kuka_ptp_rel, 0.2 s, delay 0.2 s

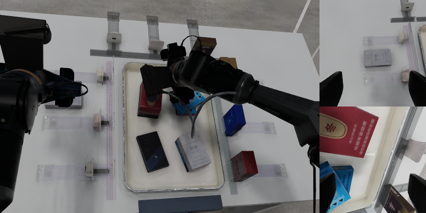R joints 49 121 -94 -32 51 -41, 400 2 102, 51 -3 -86, 83 25 49, 79. L joints -3 58 -52 -1 48 0, 279 284 259, 63 -2 -77, -4 -100 0, 72. Camera -8 199 719, 45 -23 -87, -9 -97 21

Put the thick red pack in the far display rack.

R: PTP_REL {A1 1.57, A2 0.13, A3 -0.40, A4 -0.11, A5 1.45, A6 -6.74}
R: GRIP(77.6)
L: GRIP(71.0)
